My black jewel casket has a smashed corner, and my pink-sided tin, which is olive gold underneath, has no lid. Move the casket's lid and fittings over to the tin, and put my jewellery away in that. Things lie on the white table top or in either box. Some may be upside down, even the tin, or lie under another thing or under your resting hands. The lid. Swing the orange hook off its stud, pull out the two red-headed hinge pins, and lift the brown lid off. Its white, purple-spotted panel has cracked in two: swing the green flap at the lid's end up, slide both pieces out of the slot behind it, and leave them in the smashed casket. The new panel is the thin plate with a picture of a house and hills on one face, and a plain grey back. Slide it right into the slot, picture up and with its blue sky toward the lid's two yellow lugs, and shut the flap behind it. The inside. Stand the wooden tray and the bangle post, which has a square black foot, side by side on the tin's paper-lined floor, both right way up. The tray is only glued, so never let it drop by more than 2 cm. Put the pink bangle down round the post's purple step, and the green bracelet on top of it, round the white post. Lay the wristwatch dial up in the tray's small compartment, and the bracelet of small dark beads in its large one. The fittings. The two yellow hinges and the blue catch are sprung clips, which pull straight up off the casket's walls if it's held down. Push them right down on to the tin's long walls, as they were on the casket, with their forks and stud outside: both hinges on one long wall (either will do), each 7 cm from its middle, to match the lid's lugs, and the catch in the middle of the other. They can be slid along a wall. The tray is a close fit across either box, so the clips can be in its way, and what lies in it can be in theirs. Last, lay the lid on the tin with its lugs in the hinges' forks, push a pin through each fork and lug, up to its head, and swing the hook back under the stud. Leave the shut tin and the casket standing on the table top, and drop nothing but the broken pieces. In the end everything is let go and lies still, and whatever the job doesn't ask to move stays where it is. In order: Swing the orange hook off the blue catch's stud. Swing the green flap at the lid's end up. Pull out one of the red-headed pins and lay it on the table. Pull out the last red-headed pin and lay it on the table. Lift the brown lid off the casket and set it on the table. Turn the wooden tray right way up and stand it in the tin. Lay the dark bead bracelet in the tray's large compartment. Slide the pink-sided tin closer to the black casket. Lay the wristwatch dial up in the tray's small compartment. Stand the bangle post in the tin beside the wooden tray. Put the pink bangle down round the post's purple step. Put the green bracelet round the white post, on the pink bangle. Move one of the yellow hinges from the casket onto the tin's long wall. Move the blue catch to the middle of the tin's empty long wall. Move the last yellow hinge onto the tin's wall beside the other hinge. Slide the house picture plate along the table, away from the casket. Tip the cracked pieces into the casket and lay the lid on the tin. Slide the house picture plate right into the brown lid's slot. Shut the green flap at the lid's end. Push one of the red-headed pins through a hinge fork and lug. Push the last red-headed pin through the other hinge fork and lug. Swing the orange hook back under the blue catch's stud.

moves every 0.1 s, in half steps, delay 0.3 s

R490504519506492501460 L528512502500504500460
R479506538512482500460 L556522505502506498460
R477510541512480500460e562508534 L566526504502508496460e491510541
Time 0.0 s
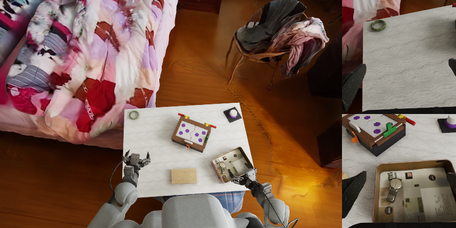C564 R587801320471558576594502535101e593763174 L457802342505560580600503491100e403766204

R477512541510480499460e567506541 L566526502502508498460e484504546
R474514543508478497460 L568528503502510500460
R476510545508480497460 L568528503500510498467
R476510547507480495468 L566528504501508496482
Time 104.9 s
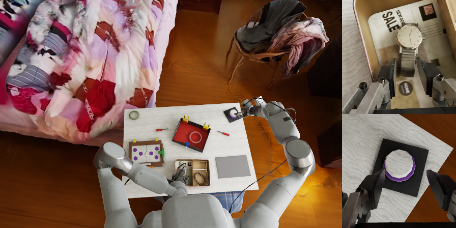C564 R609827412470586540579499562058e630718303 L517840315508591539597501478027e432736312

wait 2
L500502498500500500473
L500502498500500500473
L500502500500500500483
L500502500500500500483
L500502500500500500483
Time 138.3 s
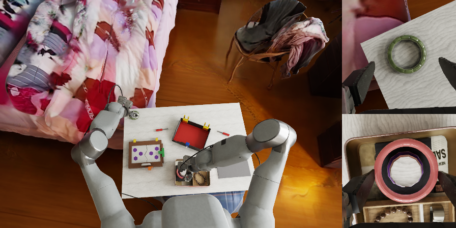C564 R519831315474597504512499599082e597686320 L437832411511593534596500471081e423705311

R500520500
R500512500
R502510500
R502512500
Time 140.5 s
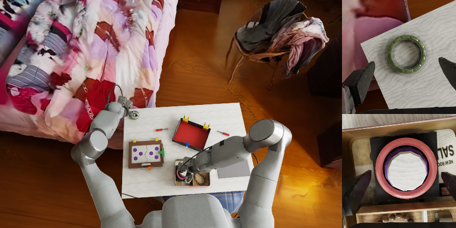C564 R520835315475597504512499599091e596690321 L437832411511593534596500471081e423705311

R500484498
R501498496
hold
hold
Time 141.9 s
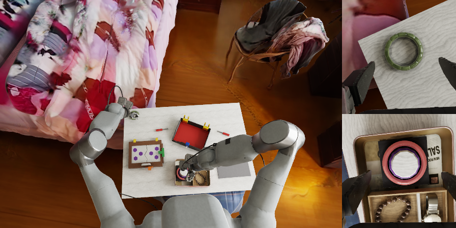C564 R521824315474597504512499599091e601680316 L438831409511593534596499471081e422703311

hold
L501516506
L504530513
L501528508
L501522508
L501518510
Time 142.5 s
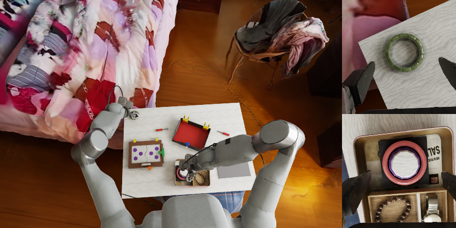C564 R521824315474597504512499599091e601680316 L438833410511593534596500470081e423704312

L503520508
L501514506
L499510504
L501512504e517508508
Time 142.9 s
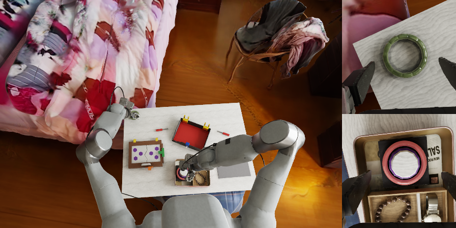C564 R521824315474597504512499599091e601680316 L439838411511593534595500470081e426709313

L501514506e519512508
L498516504
L496512503
L498508502
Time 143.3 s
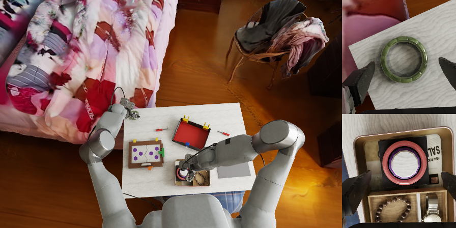C564 R521824315474597504512499599091e601680316 L440840412512593534596499471081e428711314

hold
hold
hold
hold
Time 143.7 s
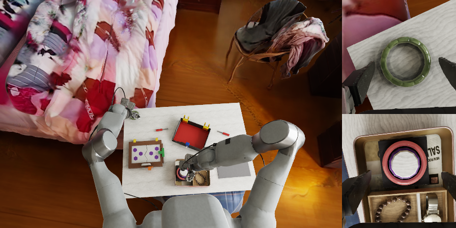C564 R521824315474597504512499599091e601680316 L439841413511593534596500470081e429713315

hold
L500500498500500502494
L500500498500500502494
L502498500500500500488
L500498502500500500488
L500498502500500500488
L500498502500500500488
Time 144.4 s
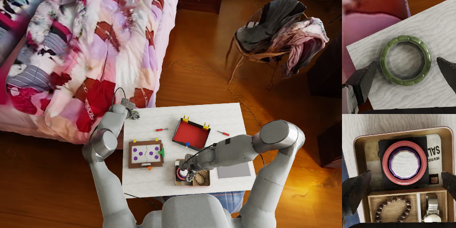C564 R521824315474597504512499599091e601680316 L439842413510593534596500470076e429713315

L500500500500500500488
L500500500500500500494
L500500500500500500494
L500500500500500500494
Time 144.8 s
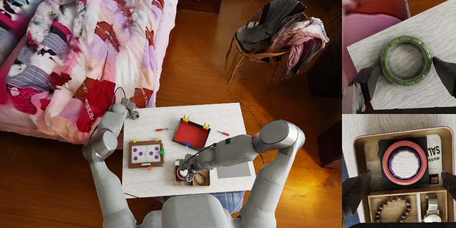C564 R521824315474597504512499599091e601680316 L439842413510594534596500470067e430713315

L500500500500500500504
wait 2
R515496526498502498460 L500484500
R527494554498506498460 L500470500
R536494579502508496460 L498458504
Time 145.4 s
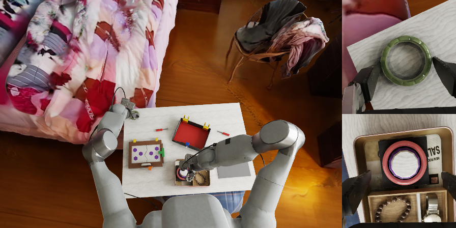C564 R521824315474597504512499599091e601680316 L439842413510594534596500470067e429713315

R524498549502506498463 L496474501
R522496549502506498475 L510470487500506500500
R529494556501506496487e495484495 L520458470500510500500
R537492575502508496500e493482495 L528444471500510500500
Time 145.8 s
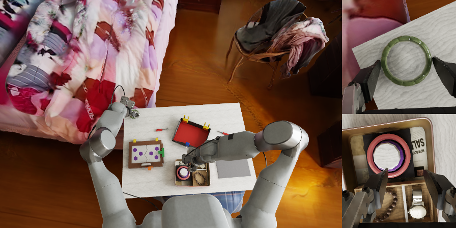C564 R526823323476597504515500599043e602678314 L439837413511594534596500470067e428708314

R522496549 L518466482500506500500
R522498547502504498500 L526484469500510500500
R527496554500506498500 L535492450500514500500
R533492571501508496500 L548490442500514500500
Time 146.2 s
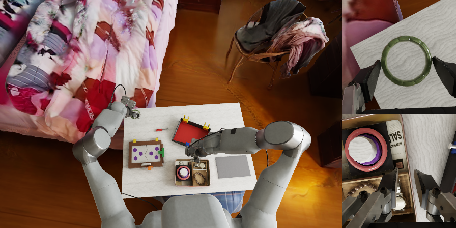C564 R531822333478597505519500598025e602676313 L443829409513594533594500465067e426700312

R526494552502506496500 L533492460500510500500
R526496552502504496500 L536496458500512500500
R529496556501506496500e487496504 L538498452500514500500
R535494571502508496500 L550500442498514500500
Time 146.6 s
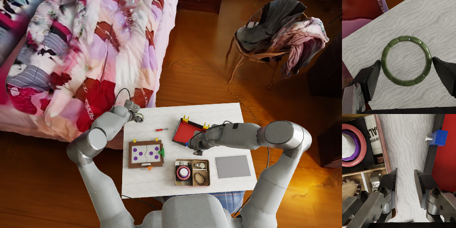C564 R535821343479598505523500597025e602675313 L450827400515594532590500457067e424693310

R524496549 L531498460500510500500
R526496550500504498500 L533498460500510500500e485490488
R529496554498506498500 L536498452500512500500
R536496569502508496500 L554498440500516498500
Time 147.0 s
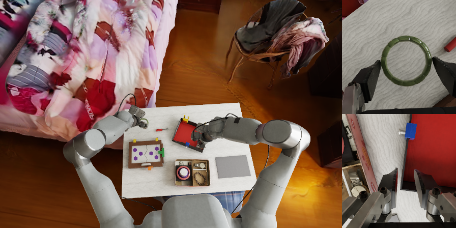C564 R540819353481598506527499596025e601675313 L458827391518594530586500449067e423689308

R526498548502506496500 L537496460500510498500
R526498546501504496500 L535498460498510498500
R529498554499506496500e478506511 L540496455500514500500
R538496569501508496500e476510513 L548498442500516500500
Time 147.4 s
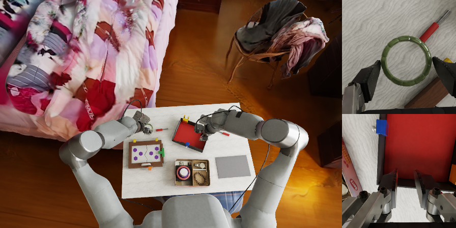C564 R545818363483598506530499595025e600676314 L465827381520594529582500442067e421686307

R526498550 L534498458500510500500e487498492
R526498548502506496500 L533498460500510500500e485502492
R527498554501506496500 L544498453500514498500
R534496565501506496500 L554498440500518498500
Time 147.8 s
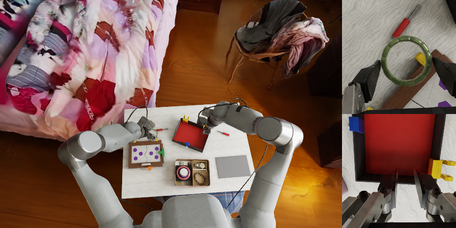C564 R551817373485599506534499594025e596677316 L473827372523594526576500435067e421684306

R528498548 L535496462500510500500
R515500522 L537498460500510500500
R505502505 L544498453502514500500
R502504500 L554498440500518498500e496502499
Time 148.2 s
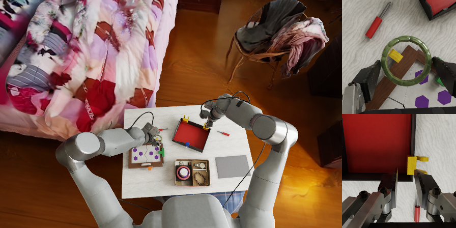C564 R555816383487599507537499593025e594680318 L480827363525594524570500429067e420684305

R502504500 L535496460500512498500e492506497
R502504500e488496502 L535498460500510500500
R502504500e486496502 L543498451500514500500
R504500502 L554498440498518498500
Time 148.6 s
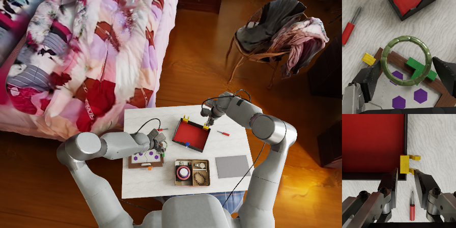C564 R556816385487599507538498593025e594680319 L488827354527594522563500422067e421683305

R504498502 L535496462500512500500
L535496462500512500500e498508502
L542496453502514500500e498512504
L552498440500516498500
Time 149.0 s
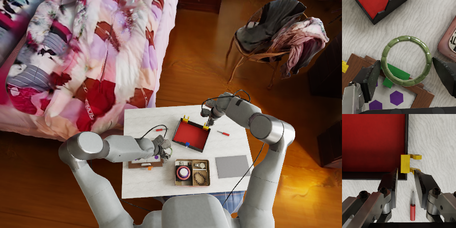C564 R557816384488599507538498593025e592680319 L496827344529594519556499417067e422683306

L538500456498512498500
L535498460500512498500
L542498453500514500500
L550498442500516500500
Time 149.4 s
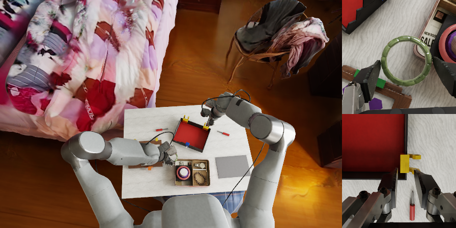C564 R557816385488599507538498593025e592680319 L503827335531594516548500412067e424684307

L536498458500512500500e507512509
L531498464500510498500e501516506
L528498469500508498500
L526498469498508498500
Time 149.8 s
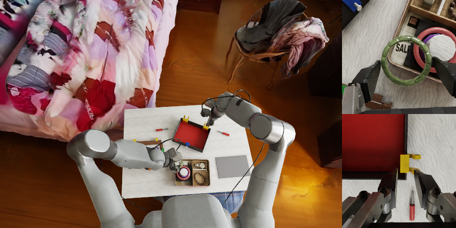C564 R557816385488599507538498593025e592680319 L511827326532594514539500408067e428685310

L523498479
L518498482500504500500
L516498484
L512500487500504500500e492516501
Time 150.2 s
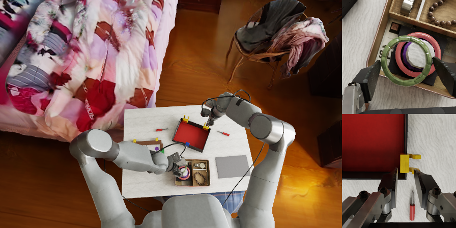C564 R557816385488599507538498593025e592680319 L516827321533594512534499406067e429687311

L509500489e488518500
L511498491
L511498489500502498500
L509498489
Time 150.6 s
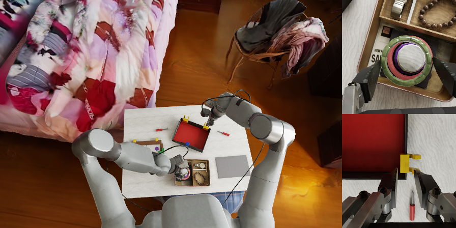C564 R557816385488599507538498593025e592680319 L518827318533594511532499405067e430688312

L507498493
L504498499
L504498501
hold
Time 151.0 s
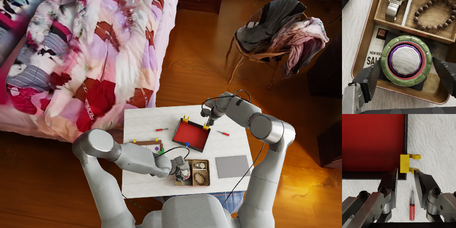C564 R557816385488599507538498593025e592680319 L519827316534594510531499405067e429690312

Le494508499
Le494508499
hold
hold
hold
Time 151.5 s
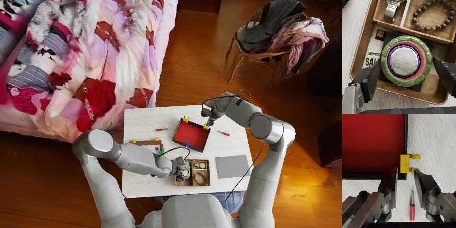C564 R557816385488599507538498593025e592680319 L520827315534594510531499405067e429690312

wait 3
L496514499502502500500
L494526501
L494522499
L498518500
L500518500
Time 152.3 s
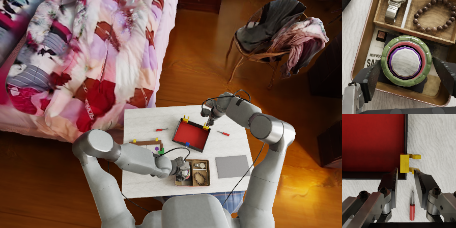C564 R557816385488599507538498593025e592680319 L520828316534593511530500405067e429692312

L498520500e492528503
L498512500e490522501
L500510500
L502512500
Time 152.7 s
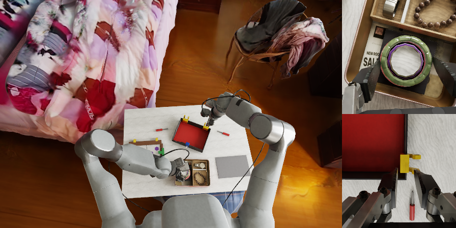C564 R557816385488599507538498593025e592680319 L519832316534593511530500405067e429695313

L500516500
L500516500
L500510500
Le494510499
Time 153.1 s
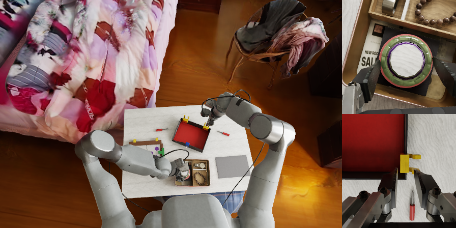C564 R557816385488599507538498593025e592680319 L519834316534593511530500405067e428698313

Le492508499
hold
hold
hold
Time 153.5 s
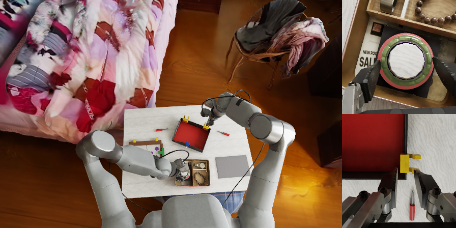C564 R557816385488599507538498593025e592680319 L519835316534593511530500405067e428700314

L498502500500500502514
L498502500500500502509
L500500500500500500506
hold
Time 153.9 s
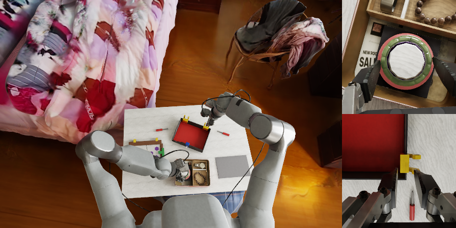C564 R557816385488599507538498593025e592680319 L519836316534593511530500405068e428700313

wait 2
L496468499
L490440497
L488424498
L488424497
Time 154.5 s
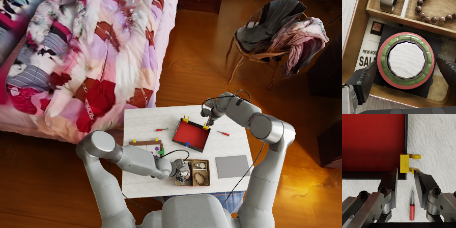C564 R557816385488599507538498593025e592680319 L519835316533594511530500405076e427699313

L494452497
L500482498
hold
hold
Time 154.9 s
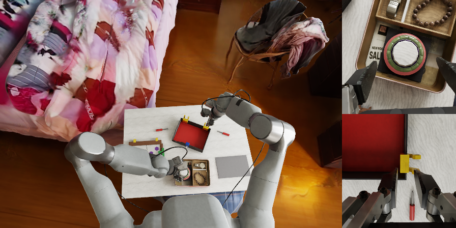C564 R557816385488599507538498593025e592680319 L517822315533594511530500405076e423690308

hold
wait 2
L506500531501500494460
L513500560502502486460
L512502580506502485460
